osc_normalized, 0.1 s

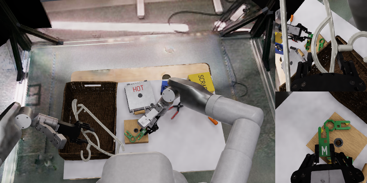R 324 -37 83, -40 50 -77, 75 66 4, 21. L 281 201 236, -21 -83 -51, -70 49 -51, 50. Camera 14 -5 1238, 41 -1 -91, -7 -100 -2

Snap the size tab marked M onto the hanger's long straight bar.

[0.039, 0.055, 0.072, 0.052, -0.075, 0.043, 1.00, 0.000, 0.000, 0.000, 0.000, 0.000, 0.000, 0.74]
